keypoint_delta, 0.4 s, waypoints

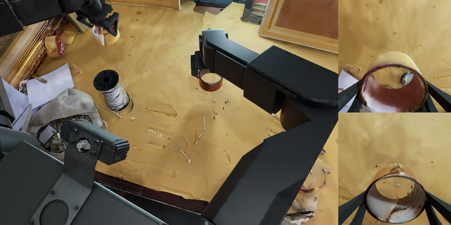R 69 656 485, 2 100 9, 100 -2 -1, 82. L -283 558 630, 3 100 8, 89 1 -45, 83. Base. Camera 759, -10 88 47, 99 11 0

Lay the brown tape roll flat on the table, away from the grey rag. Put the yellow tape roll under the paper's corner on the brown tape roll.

R465530530512500500488500500 L554500486487500496517500500 B500500500
